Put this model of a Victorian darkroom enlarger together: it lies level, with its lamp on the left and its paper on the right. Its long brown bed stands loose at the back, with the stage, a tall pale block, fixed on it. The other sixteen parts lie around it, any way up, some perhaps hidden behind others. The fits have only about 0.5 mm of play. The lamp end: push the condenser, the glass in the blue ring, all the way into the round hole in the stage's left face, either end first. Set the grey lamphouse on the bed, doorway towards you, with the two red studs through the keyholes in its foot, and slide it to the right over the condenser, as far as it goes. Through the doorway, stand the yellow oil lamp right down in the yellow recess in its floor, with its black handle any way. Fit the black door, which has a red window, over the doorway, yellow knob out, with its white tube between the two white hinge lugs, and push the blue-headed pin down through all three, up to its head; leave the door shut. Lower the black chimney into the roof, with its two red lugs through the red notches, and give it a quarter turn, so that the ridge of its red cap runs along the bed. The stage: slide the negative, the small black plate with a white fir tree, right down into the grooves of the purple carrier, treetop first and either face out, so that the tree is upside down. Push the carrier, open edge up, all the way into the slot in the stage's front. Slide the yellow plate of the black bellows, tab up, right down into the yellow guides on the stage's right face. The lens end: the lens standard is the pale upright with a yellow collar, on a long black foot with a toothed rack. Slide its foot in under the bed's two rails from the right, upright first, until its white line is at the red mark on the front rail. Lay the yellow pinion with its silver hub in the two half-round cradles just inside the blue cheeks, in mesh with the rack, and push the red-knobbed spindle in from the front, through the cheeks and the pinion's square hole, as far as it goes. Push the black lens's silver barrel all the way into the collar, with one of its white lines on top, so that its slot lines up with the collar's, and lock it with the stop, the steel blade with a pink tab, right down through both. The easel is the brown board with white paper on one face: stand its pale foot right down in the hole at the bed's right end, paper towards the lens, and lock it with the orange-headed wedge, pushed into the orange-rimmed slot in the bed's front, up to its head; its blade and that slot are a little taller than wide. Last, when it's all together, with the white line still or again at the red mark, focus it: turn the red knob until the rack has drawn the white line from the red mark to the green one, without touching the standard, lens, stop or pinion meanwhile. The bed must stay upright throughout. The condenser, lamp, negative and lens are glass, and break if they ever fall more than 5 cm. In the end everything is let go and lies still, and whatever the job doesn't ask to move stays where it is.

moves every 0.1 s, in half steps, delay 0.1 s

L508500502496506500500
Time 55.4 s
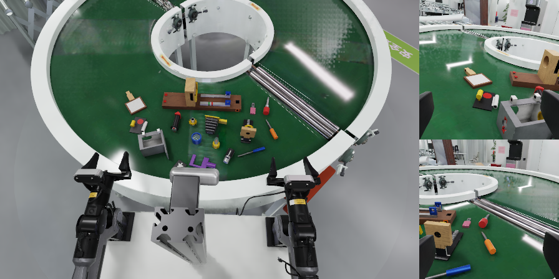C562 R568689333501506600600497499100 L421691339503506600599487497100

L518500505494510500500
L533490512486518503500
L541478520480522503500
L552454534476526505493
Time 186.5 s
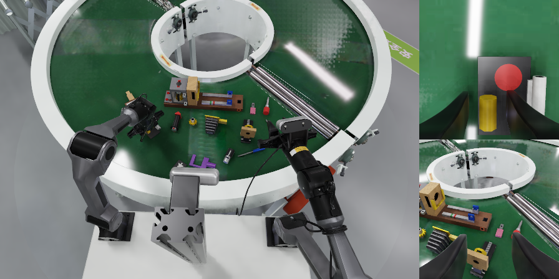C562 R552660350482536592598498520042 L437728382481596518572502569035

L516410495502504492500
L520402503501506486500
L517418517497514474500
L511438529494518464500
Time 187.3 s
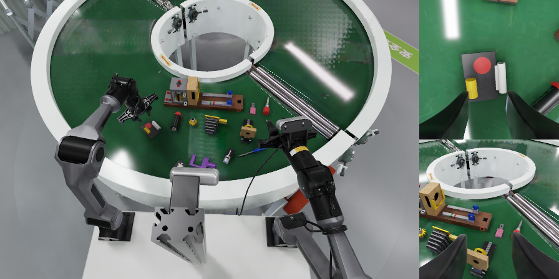C562 R552660350482536592598498520042 L437709387506599515577485562035

L476494503504512448500
L476500497507510446500
L479508489511506445500
L485510487513504445500
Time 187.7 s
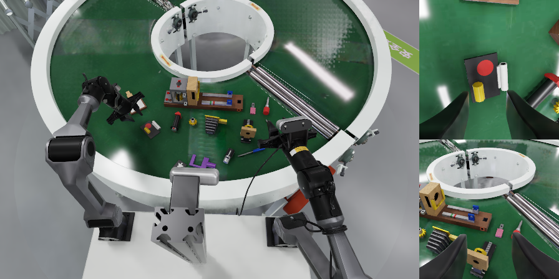C562 R552660350482536592598498520042 L430711386532594514575466557035

L493512484519500445500
L501512484523496445500
L513512485524494453500
L522506491520494461500
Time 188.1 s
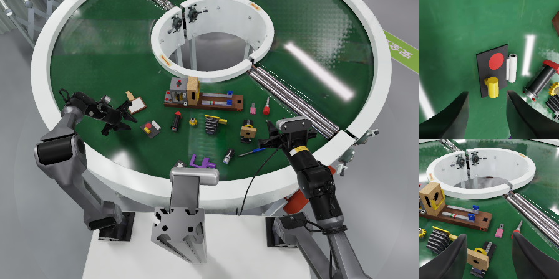C562 R552660350482536592598498520042 L426716381554582519565446554035

L528500497517494469500
L526494501515494473500
L520488505511492477500
L522486505509494480500
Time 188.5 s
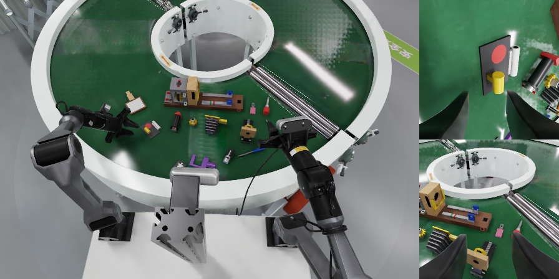C562 R552660350482536592598498520042 L428720378562575523559436550035

L522486505507494482500
L526488505507494482500
L528488505507494480500
L528488505507494480500
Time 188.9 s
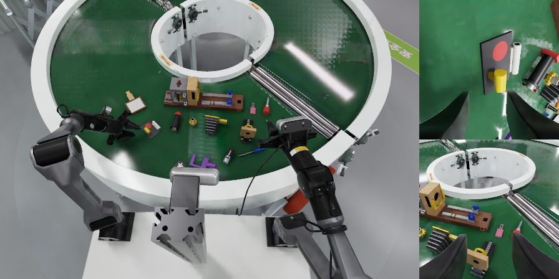C562 R552660350482536592598498520042 L429721377563573525557434549035

L524484505505494482500
L520482507503494484500
L518480509503494484500
L518480509503494484500
